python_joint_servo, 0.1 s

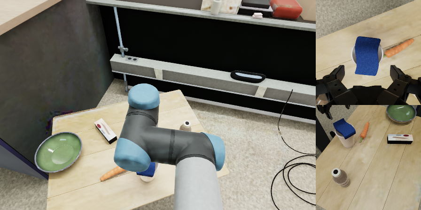R joints -190 -95 111 -106 -90 -186, 455 57 238, 1 0 -100, 7 100 1, 85. Camera 163 40 825, 66 -4 -75, -3 -100 3
arm.servo_j([-3.315, -1.661, 1.941, -1.853, -1.569, -3.246])
arm.gripper.move(0.085)

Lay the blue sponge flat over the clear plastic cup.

arm.servo_j([-3.315, -1.661, 1.946, -1.861, -1.569, -3.245])
